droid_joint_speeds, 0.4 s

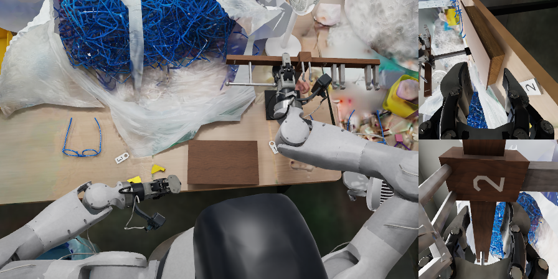R joints -156 55 137 -107 104 -29 -59, 618 -156 258, 100 2 -3, -3 0 -100, 46. L joints 95 -6 -50 -122 132 16 27, 272 160 62, 25 -89 -38, -12 36 -92, 43. Camera 45 54 1144, 34 0 -94, 2 -100 0

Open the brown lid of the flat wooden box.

[0.03, -0.03, -0.02, -0.11, -0.03, -0.01, -0.08, 0.60, 0.00, 0.00, 0.00, 0.00, 0.00, 0.00, 0.00, 0.64]
